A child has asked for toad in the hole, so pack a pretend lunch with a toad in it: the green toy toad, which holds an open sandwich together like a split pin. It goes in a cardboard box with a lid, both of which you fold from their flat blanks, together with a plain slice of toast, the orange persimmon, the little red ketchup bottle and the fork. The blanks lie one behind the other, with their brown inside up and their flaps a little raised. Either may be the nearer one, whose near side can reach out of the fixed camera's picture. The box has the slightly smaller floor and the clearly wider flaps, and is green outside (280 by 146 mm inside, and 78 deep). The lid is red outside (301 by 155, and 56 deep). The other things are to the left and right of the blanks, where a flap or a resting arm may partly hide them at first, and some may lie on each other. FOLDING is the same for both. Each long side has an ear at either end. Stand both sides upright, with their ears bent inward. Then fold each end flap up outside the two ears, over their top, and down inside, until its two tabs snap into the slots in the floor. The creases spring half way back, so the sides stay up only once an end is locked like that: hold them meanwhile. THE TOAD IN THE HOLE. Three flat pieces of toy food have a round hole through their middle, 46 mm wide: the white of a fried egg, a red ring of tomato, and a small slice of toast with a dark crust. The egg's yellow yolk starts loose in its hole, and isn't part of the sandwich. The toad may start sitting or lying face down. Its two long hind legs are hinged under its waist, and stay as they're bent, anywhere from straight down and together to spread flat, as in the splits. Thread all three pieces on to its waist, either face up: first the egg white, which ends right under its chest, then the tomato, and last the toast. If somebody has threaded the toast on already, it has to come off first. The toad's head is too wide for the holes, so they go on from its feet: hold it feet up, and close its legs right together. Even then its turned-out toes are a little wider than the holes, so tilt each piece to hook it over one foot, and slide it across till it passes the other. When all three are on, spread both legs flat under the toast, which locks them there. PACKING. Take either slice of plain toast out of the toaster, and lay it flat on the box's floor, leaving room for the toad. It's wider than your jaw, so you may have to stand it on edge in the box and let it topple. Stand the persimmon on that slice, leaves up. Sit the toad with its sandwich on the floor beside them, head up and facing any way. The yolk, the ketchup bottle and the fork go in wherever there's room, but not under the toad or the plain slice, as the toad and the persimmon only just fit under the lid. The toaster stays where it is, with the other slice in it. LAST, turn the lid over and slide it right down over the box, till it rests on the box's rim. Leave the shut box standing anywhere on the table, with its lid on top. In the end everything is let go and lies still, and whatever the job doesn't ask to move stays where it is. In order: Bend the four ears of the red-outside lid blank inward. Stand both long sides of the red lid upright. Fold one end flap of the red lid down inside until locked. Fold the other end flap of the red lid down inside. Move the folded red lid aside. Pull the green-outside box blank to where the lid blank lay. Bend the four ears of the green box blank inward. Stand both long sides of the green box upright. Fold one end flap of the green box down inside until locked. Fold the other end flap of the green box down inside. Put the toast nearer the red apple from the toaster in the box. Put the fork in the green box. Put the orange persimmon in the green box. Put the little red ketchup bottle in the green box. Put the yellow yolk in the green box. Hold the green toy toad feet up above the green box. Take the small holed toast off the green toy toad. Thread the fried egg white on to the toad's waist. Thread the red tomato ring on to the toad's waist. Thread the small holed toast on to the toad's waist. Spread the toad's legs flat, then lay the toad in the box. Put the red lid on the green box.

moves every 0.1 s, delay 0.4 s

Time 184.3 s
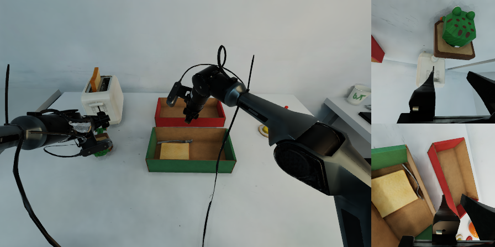C543 R515597375490584553552459575045 L416599348464563569413503451077

R578494536507536517512
R580499531507535517517
R581503527507535517512
R581510523507534516516
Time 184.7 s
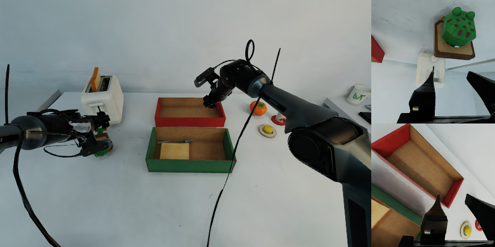C543 R537594387498580560582467547063 L416599348464563569413503451077

R582515520506534516511
R583521514505533515516
R583524511505533515511
R555517507504522510506
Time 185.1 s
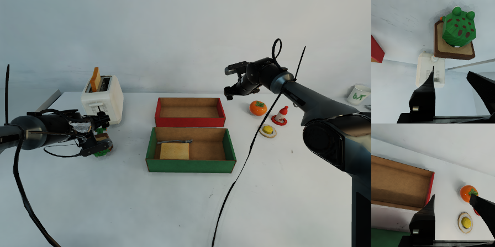C543 R564593397509577563598482508084 L416599348464563569413503451077

R526510504503511505500
R506503503502502501500
R495501504
R495501503
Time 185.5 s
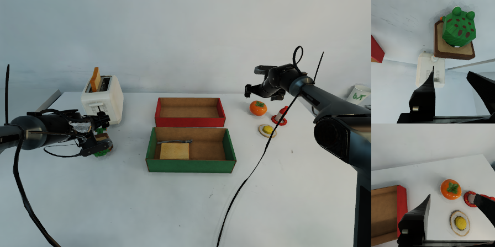C543 R592599400521577561595498470099 L416599348464563569413503451077

R495501503
R495501503
R494501503
R494501503
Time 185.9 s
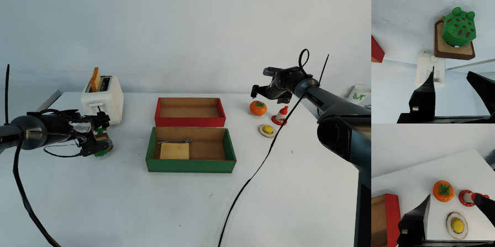C543 R594600400522577561595499467099 L416599348464563569413503451077

R495501503
R495501503
R495501503
R495501503
R498507513504502499500
R501514523506507499500
R504518530508510499500
R506519532509512499500
R504520522506508499500
R502522511503504499500
R501528503498502500500
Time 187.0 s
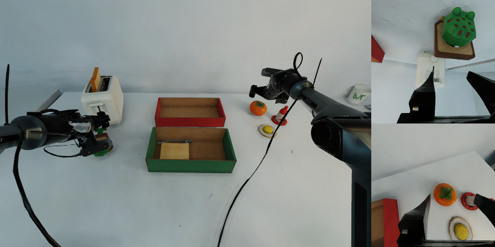C543 R595604406526573563593500462099 L416599348464563569413503451077

R500531502495500500500
R499530501496500500500
R499526500497500500500
R499518499
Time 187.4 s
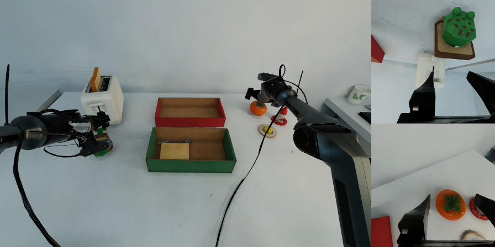C543 R596611411531571564590500456099 L416599348464563569413503451077

R499512500
R499507500
R499504500
R499502500500500500495
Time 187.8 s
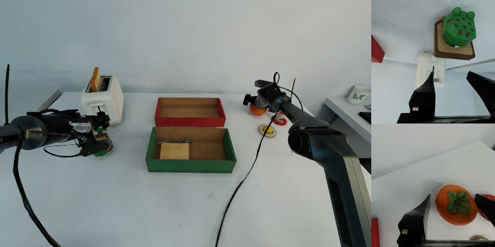C543 R596620411531573561590499456099 L416599348464563569413503451077

R499502500500500500495
R499502500500500500490
R499502500500500500490
R499502500500500500490
